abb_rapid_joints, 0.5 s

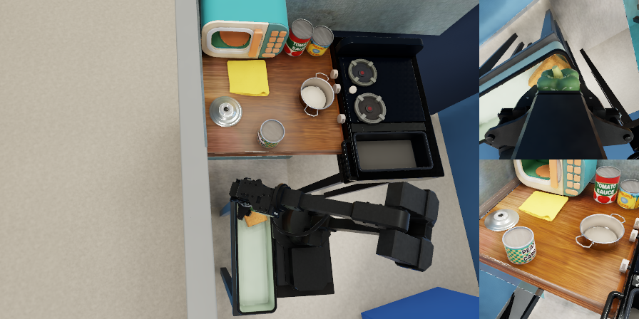R joints 70 -11 54 -2 60 11, 54 135 100, -5 -23 -97, 86 -50 7, 44. Camera -1 251 770, 23 -13 -96, -3 -99 13
MoveAbsJ [69.8,-11.5,54.1,-2.5,60.1,11.5], vmax, fine, tool0;
g_MoveTo 43.7;

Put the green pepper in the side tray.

MoveAbsJ [102.0,-12.4,57.7,-0.9,56.9,40.4], vmax, fine, tool0;
g_MoveTo 0.0;
